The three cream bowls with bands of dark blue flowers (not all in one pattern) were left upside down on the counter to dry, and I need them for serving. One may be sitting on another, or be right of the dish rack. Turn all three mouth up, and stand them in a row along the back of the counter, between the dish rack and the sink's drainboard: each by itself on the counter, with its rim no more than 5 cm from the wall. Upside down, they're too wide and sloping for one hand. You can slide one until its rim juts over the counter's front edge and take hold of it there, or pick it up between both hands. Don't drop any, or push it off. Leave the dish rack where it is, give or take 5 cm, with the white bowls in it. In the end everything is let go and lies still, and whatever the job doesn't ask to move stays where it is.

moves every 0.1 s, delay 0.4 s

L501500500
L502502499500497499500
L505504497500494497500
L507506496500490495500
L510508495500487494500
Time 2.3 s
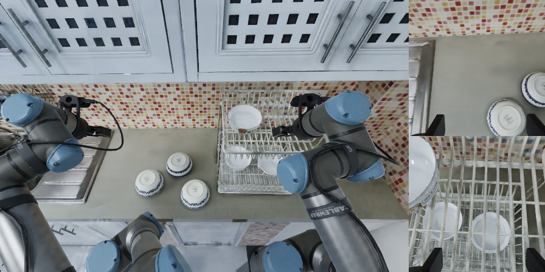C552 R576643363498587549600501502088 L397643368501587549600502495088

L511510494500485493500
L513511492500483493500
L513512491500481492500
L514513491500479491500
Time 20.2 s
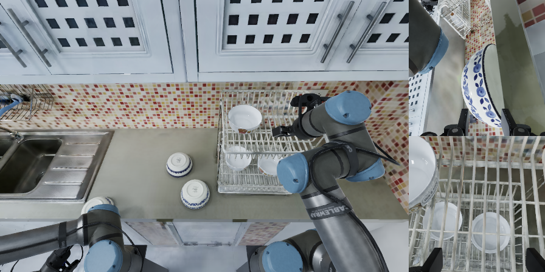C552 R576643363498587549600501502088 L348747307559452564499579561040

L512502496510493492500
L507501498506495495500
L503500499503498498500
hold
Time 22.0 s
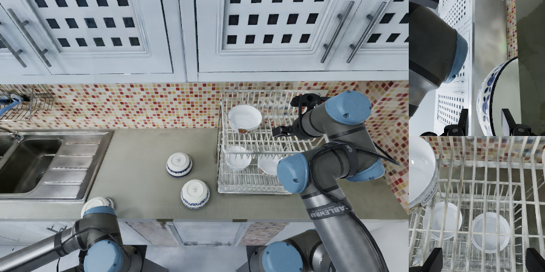C552 R576643363498587549600501502088 L362745307532420551502554584040

L502495504
L502496502500500500460
L501499501500500500460
L500500500500500500461
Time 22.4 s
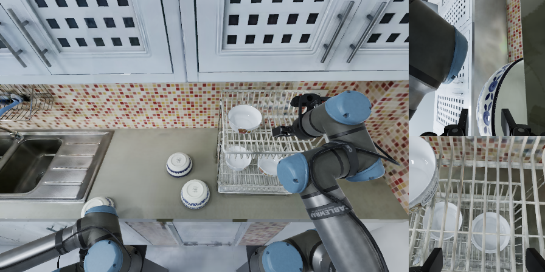C552 R576643363498587549600501502088 L364741310532420551502554584040

L500500500500500500477
L500500501500500500482
L500501501500500500482
L500501501500500500482
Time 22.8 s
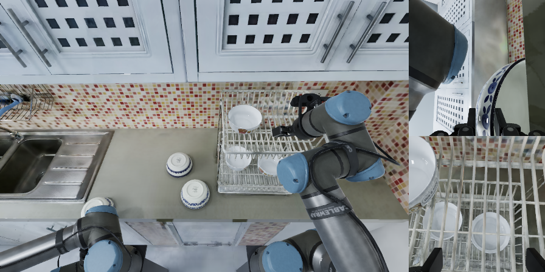C552 R576643363498587549600501502088 L364740310532420551502554584021

hold
hold
hold
hold
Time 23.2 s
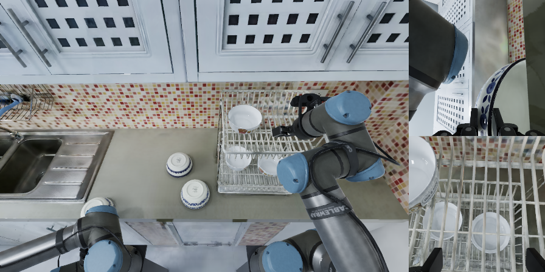C552 R576643363498587549600501502088 L364740310532420551502554584018

L500494500
L500488500
L500483500
L500483500500500500483
L500483499500500500485
L500483499500500500486
L499483499500500500487
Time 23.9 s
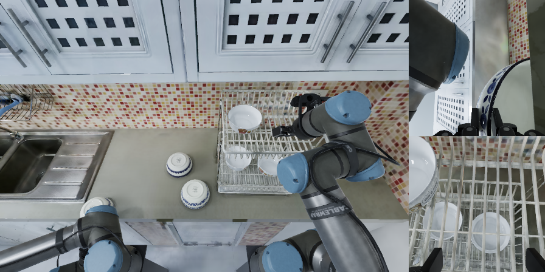C552 R576643363498587549600501502088 L364737310532420551502554584016

L499488500500500500488
L500488500500500500489
L500486500500500500490
L500482499500500500490
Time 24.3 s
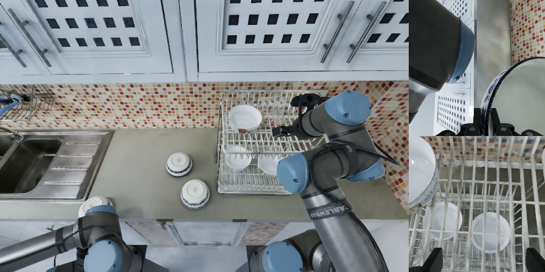C552 R576643363498587549600501502088 L364732310532420551502554584012

L500482499500500500491
L500482499500500500492
L500482499500500500492
L499483499
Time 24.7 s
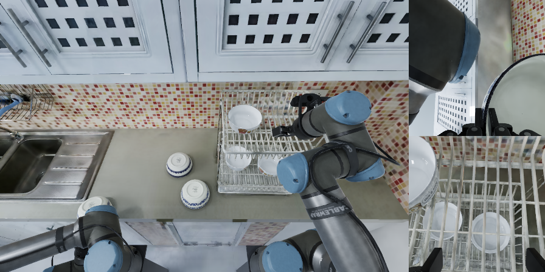C552 R576643363498587549600501502088 L364727311532420551502555584009

L500488499
L500494500
L500498500
hold
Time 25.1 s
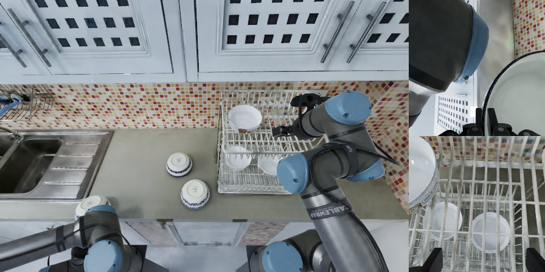C552 R576643363498587549600501502088 L364721310533421552502555584008

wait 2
L501498500500501501492
L503497500500502504492
L506496501499504509492
L508495501498507515492
L511494502498510520492
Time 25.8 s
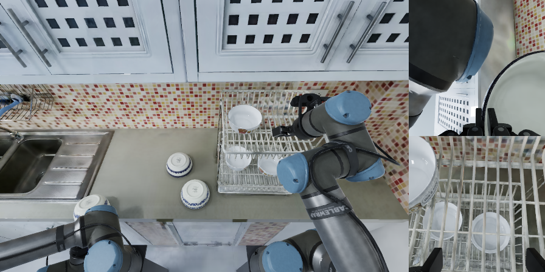C552 R576643363498587549600501502088 L364719310532421552502555584008

L513492501498512525492
L514490501499514528492
L514488501500516531492
L515486501501519533492
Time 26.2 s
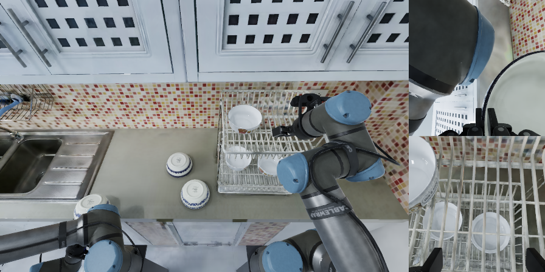C552 R576643363498587549600501502088 L366717311542425551500556583008

L515484501502521535492
L514482500504522537492
L513480500506524537492
L512478499507525537492
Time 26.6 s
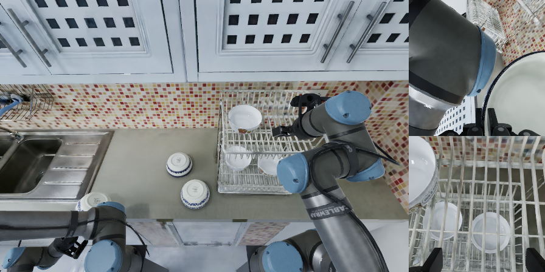C552 R576643363498587549600501502088 L371714311573446542495557582008

L511475499508526536492
L511473499509525535492
L511471500510525534492
L511470500510525532492
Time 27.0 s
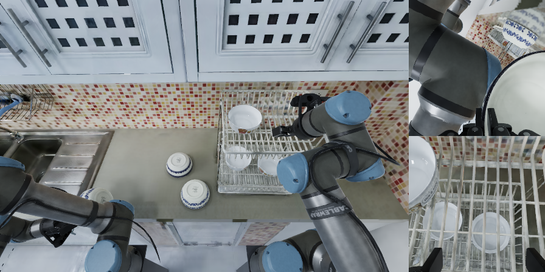C552 R576643363498587549600501502088 L377706311599491512494550586008

L510470499510524529492
L510471498509521526492
L510473498509519524492
L510475498508516521492
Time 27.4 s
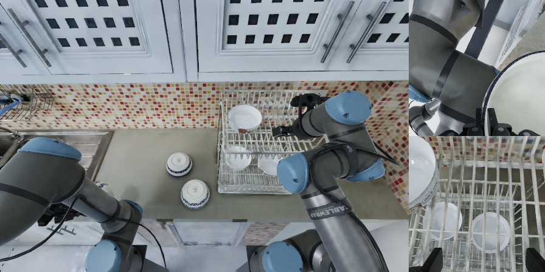C552 R576643363498587549600501502088 L381696311592535482503540592008

L508479498507513516492
L506484498505509511492
L503491499503506507492
L501496500501503504492
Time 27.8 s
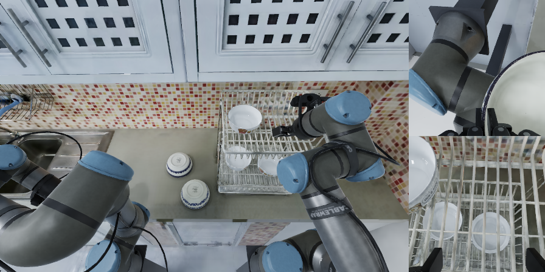C552 R576643363498587549600501502088 L385685311567565465516533593008

hold
hold
hold
hold
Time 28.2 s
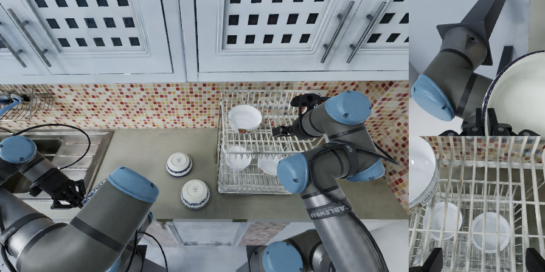C552 R576643363498587549600501502088 L387680310554576462523530593008

L498501502
L494505507500501503492
L488510515500504506492
L482515525500506509492
L479520535500507511492
L478524546501508514492
L480528557503509516492
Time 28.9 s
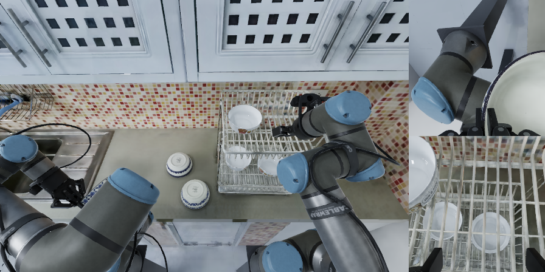C552 R576643363498587549600501502088 L386681311551577462523531592008

L483530568505510518492
L491533577507511518492
L501534586509511518492
L514535593511511518492
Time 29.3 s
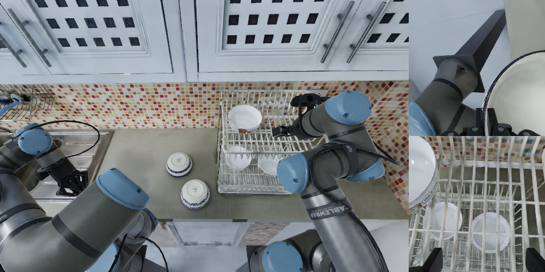C552 R576643363498587549600501502088 L378688325534584458526534590008

L528535597513510517492
L543535598515510515492
L557534595517510513492
L569532590518510511492
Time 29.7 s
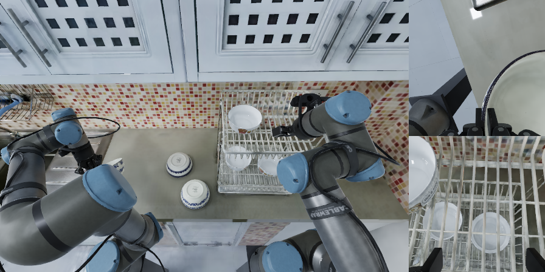C552 R576643363498587549600501502088 L375700354508593464531532589008

L580530581519509508492
L587529571519509506492
L591527559518508504492
L591524547516507502492
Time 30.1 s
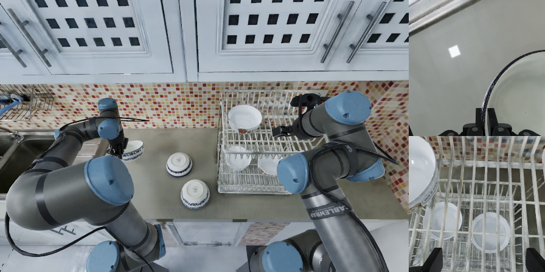C552 R576643363498587549600501502088 L391713390486597483537521590008

L587520536515506500492
L577517525513506499492
L564514517511505499492
L548510511507503499492
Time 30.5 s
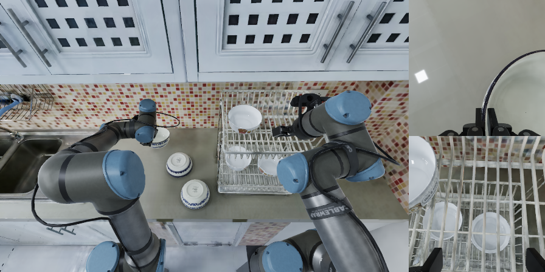C552 R576643363498587549600501502088 L422723416477597508546503589008

L530506506504502499492
L513503502
L503502500
L500502499
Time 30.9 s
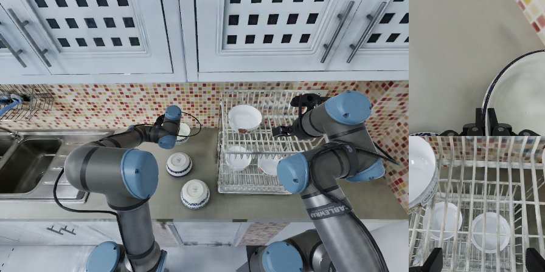C552 R576643363498587549600501502088 L447729425479595524552490585008

hold
hold
hold
hold
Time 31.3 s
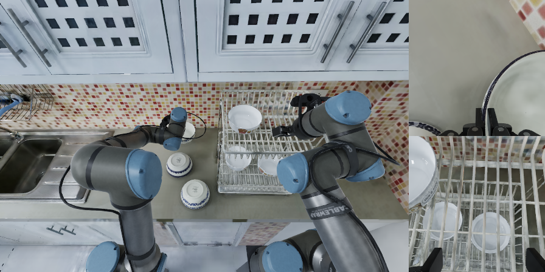C552 R576643363498587549600501502088 L454730427480594528553487584008

L500506501
L500512503
L500516503
L500515503
L500511501
L500508501
L499504500
L499502500
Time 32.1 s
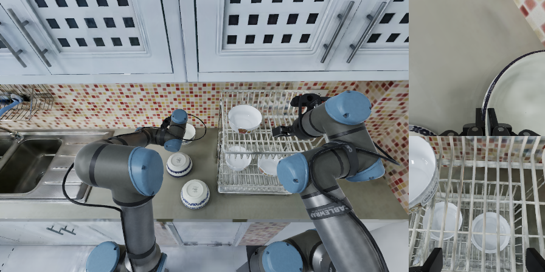C552 R576643363498587549600501502088 L454734428480594528553487584008

L499501500500499499520
L500500500500499500520
L500500500500499500520
L500500500500500500510
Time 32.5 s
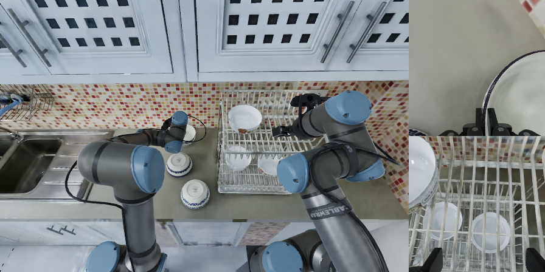C552 R576643363498587549600501502088 L454737428480594528553487584008

hold
hold
hold
hold
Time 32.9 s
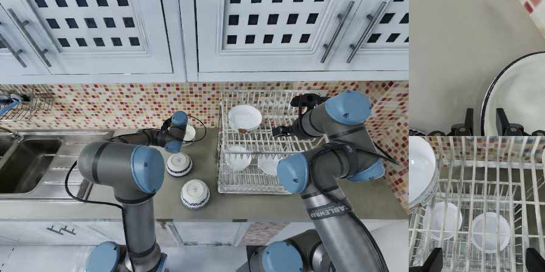C552 R576643363498587549600501502088 L454737428480594528552487584028

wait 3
L501494498500500500540
L502489497500500500540
L503484495500500500540
L504483495500500500540
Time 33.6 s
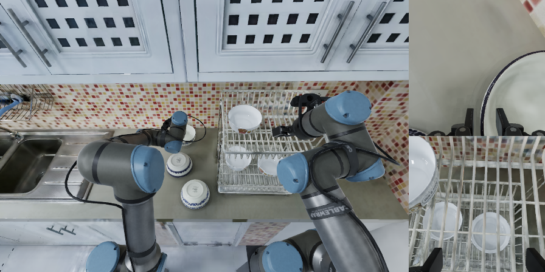C552 R576643363498587549600501502088 L454737428480594527553486584028

L504482496500501500534
L505482496500501500522
L504485496500501500510
L504485498
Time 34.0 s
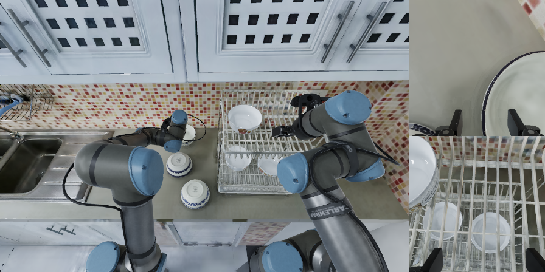C552 R576643363498587549600501502088 L455734427480594527552487584059

L502484500
L502488500
L501494500
L501498500
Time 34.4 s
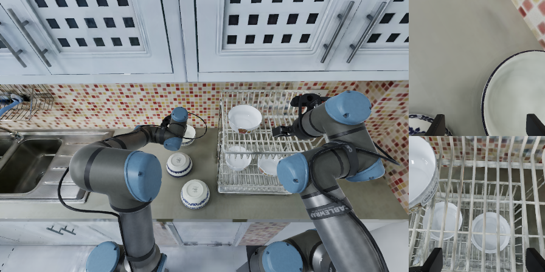C552 R576643363498587549600501502088 L456728425480594527553487584087

L501498500
hold
hold
hold
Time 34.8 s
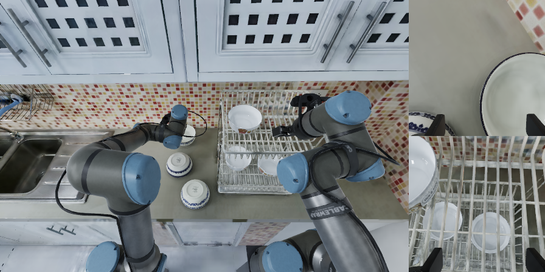C552 R576643363498587549600501502088 L456725425481594527553487584087

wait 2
L502500500500498499500
L506499499501493498500
L511498499501487495500
L516497498500482493500
L518496497500478491500
L520496495499476491500
L520496495499476492500
L518495496499478493500
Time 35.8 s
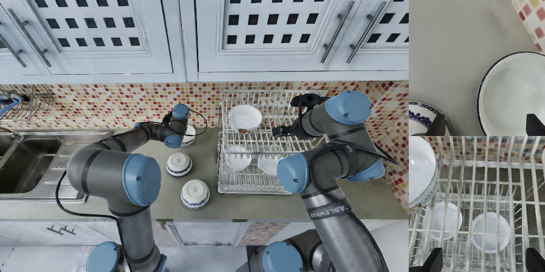C552 R576643363498587549600501502088 L458724425481594527546485587087

L515497496499482495500
L509499497499488496500
L504500499500495498500
L501502499
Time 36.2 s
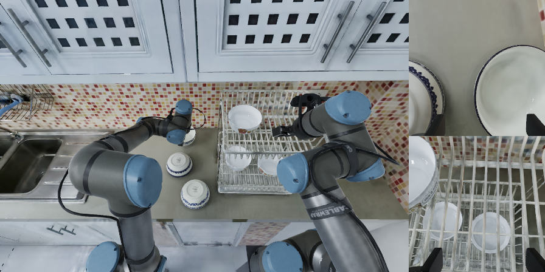C552 R576643363498587549600501502088 L466722424485597521513481597087

L499501500
hold
hold
hold
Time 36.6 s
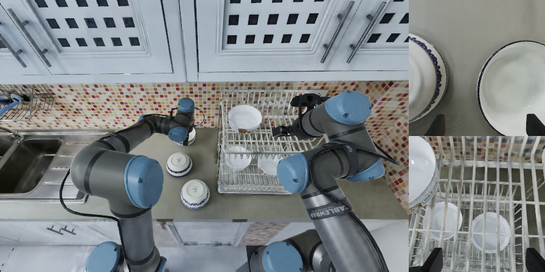C552 R576643363498587549600501502088 L469721423487597518499481598087

L500501497499498499500
L502504490498492497500
L506506479496484494500
L508508471495477492500
L510508465493473490500
L511509463492472491500
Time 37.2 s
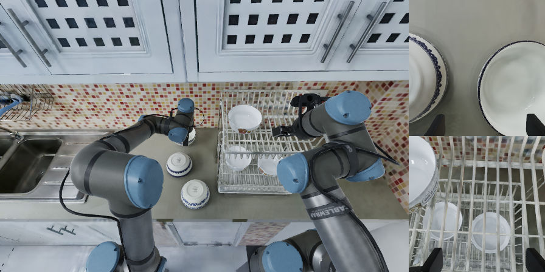C552 R576643363498587549600501502088 L469721422487598518497482598087

L510507465492473492500
L509505471494478494500
L506503481496485496500
L502502491498493498500
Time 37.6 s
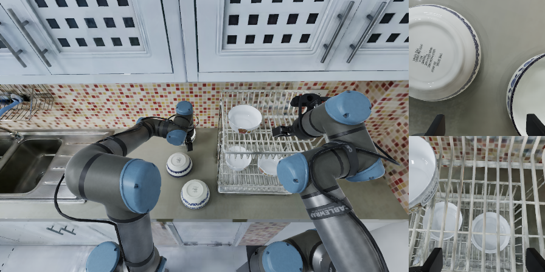C552 R576643363498587549600501502088 L472724412494599508468490594087

L500501498
hold
hold
hold
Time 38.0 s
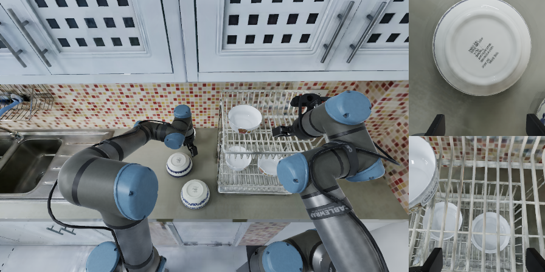C552 R576643363498587549600501502088 L475725403499600501446499584087

L500518502
L501551504
L500565502
L500542500
L499513499
hold
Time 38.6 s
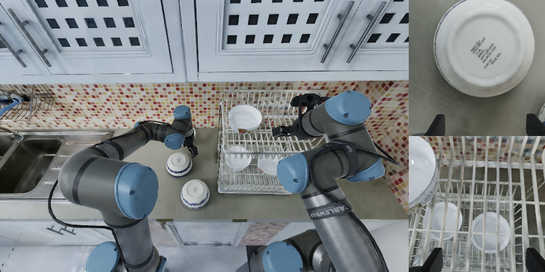C552 R576643363498587549600501502088 L475729403500600501444499583087

hold
hold
hold
L495501496
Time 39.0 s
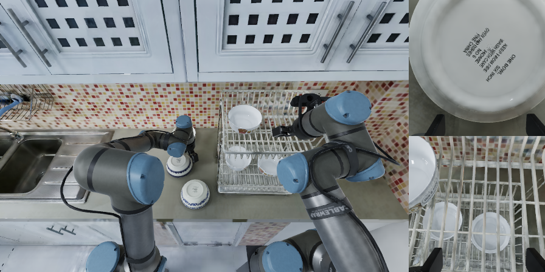C552 R576643363498587549600501502088 L475742403500600500444500583087

L490501493
L486499491
L487498492
L487498492
L487499492
L486499491
L488499493
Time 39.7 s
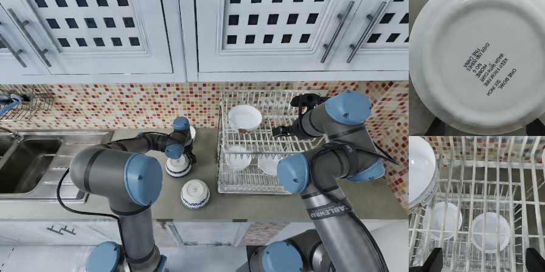C552 R576643363498587549600501502088 L472743401500600500444500583087

L488499493
L488499493
L486499491
L486499491
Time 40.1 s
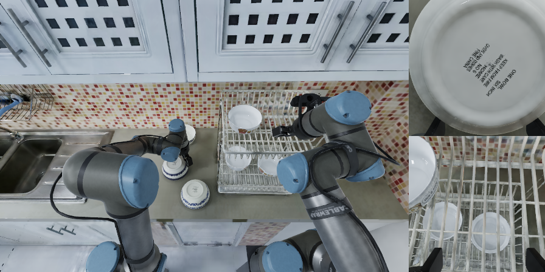C552 R576643363498587549600501502088 L467743397500600500444500583088

L486499491
L487499492
L486499492
L489499493
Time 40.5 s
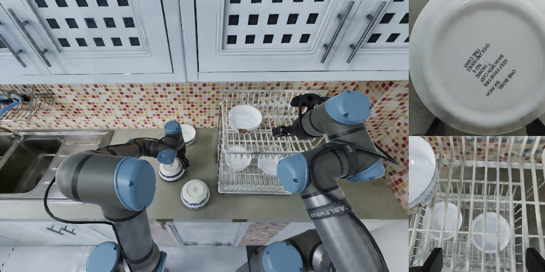C552 R576643363498587549600501502088 L463743394500600500444500583088

L488499493
L488499492
L486499491
L487499491
